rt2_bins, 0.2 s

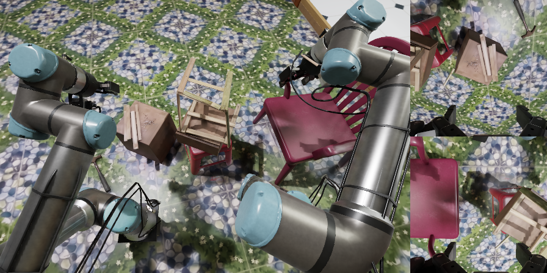R 397 -308 675, 22 15 -96, -18 98 11, 88. L 379 362 677, 49 -1 -87, 1 100 -1, 87. Camera -114 32 1247, 47 -3 -88, -4 -100 1

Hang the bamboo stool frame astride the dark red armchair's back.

0 140 166 126 120 157 154 0 128 128 128 128 128 128 1
